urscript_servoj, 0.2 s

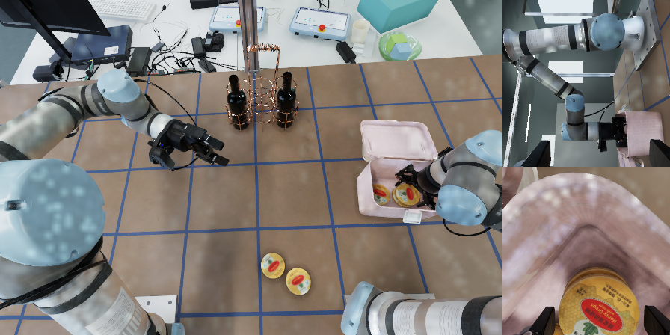R joints 55 -84 134 -140 -89 22, 404 -487 41, -1 0 -100, -83 -56 1, 82. L joints -84 -122 -86 -150 35 -92, 460 74 255, -47 -89 0, 0 0 -100, 88. Camera 183 -16 789, 41 4 -91, -2 -100 -5
servoj([0.9574, -1.4678, 2.3325, -2.4491, -1.5598, 0.3776]) # right
rq_move(18) # right
servoj([-1.4623, -2.1374, -1.5040, -2.6202, 0.6174, -1.6131]) # left
rq_move(0) # left

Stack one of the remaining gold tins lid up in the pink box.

servoj([0.9563, -1.5264, 2.3060, -2.3680, -1.5597, 0.3766]) # right
rq_move(19) # right
